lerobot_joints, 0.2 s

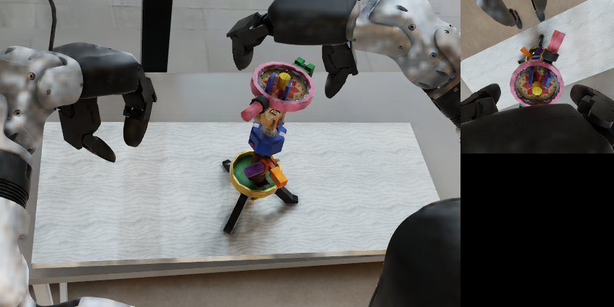R joints -99 -32 62 33 1 -10 37, 348 31 304, -9 3 -100, 37 93 -1, 89, tips -28 45 125, -27 147 117, -53 60 56. L joints -81 92 -73 12 -30 -23 -44, 274 218 266, -26 -17 -95, 73 -68 -7, 22, tips 2 67 127, 1 96 130, 42 40 58. Camera -135 202 780, 61 -16 -78, -8 -99 14
{"right_j1.pos": -99.2, "right_j2.pos": -32.0, "right_j3.pos": 61.9, "right_j4.pos": 33.2, "right_j5.pos": 1.4, "right_j6.pos": -10.1, "right_j7.pos": 37.2, "right_grip.pos": 93, "right_thumb_x.pos": -28.0, "right_thumb_y.pos": 44.9, "right_thumb_z.pos": 124.6, "right_index_x.pos": -27.1, "right_index_y.pos": 147.1, "right_index_z.pos": 116.7, "right_middle_x.pos": -53.4, "right_middle_y.pos": 59.9, "right_middle_z.pos": 56.5, "left_j1.pos": -81.3, "left_j2.pos": 92.5, "left_j3.pos": -73.3, "left_j4.pos": 11.7, "left_j5.pos": -30.0, "left_j6.pos": -22.5, "left_j7.pos": -44.4, "left_grip.pos": 24, "left_thumb_x.pos": 1.9, "left_thumb_y.pos": 67.0, "left_thumb_z.pos": 126.9, "left_index_x.pos": 1.2, "left_index_y.pos": 96.2, "left_index_z.pos": 130.1, "left_middle_x.pos": 42.3, "left_middle_y.pos": 40.4, "left_middle_z.pos": 58.4}

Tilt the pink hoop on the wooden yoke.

{"right_j1.pos": -98.2, "right_j2.pos": -32.7, "right_j3.pos": 62.7, "right_j4.pos": 30.4, "right_j5.pos": 0.6, "right_j6.pos": -8.3, "right_j7.pos": 36.1, "right_grip.pos": 99, "right_thumb_x.pos": -27.9, "right_thumb_y.pos": 45.5, "right_thumb_z.pos": 124.7, "right_index_x.pos": -27.1, "right_index_y.pos": 146.9, "right_index_z.pos": 116.7, "right_middle_x.pos": -53.3, "right_middle_y.pos": 59.9, "right_middle_z.pos": 56.4, "left_j1.pos": -81.3, "left_j2.pos": 92.5, "left_j3.pos": -73.3, "left_j4.pos": 11.7, "left_j5.pos": -30.0, "left_j6.pos": -22.5, "left_j7.pos": -44.4, "left_grip.pos": 29, "left_thumb_x.pos": 1.9, "left_thumb_y.pos": 67.1, "left_thumb_z.pos": 126.9, "left_index_x.pos": 1.2, "left_index_y.pos": 96.0, "left_index_z.pos": 130.0, "left_middle_x.pos": 42.3, "left_middle_y.pos": 40.4, "left_middle_z.pos": 58.4}
